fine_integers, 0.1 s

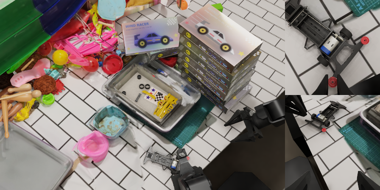R 263 -78 108, 41 71 -57, 87 -50 0, 59. L 282 136 47, 47 -21 -86, -41 -91 0, 11. Camera 122 459 1151, 38 -34 -86, -67 -74 0
26311,-7810,10823,-21110,-12174,-11019,5925,28185,13609,4726,28648,-6101,7902,1098

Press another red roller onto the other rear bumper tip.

26337,-7791,10838,-21110,-12168,-11033,6010,27971,13412,4135,28605,-6121,7888,0
